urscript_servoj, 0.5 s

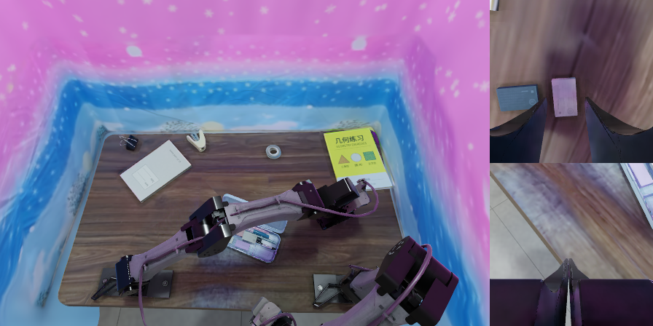R joints 133 86 38 -29 63 72, -64 -42 57, 58 68 -45, 77 -63 5, 0. L joints -70 148 134 -41 0 0, 207 -264 34, 20 -54 -81, -94 -34 0, 39. Camera -90 -18 891, 49 2 -87, 3 -100 -1
servoj([2.3130, 1.5028, 0.6617, -0.5007, 1.0916, 1.2615]) # right
rq_move(255) # right
servoj([-1.2234, 2.5881, 2.3461, -0.7072, -0.0053, -0.0046]) # left
rq_move(142) # left

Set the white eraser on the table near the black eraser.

servoj([-1.2138, 2.2113, 1.9853, -0.7535, 0.0887, 0.1924]) # left
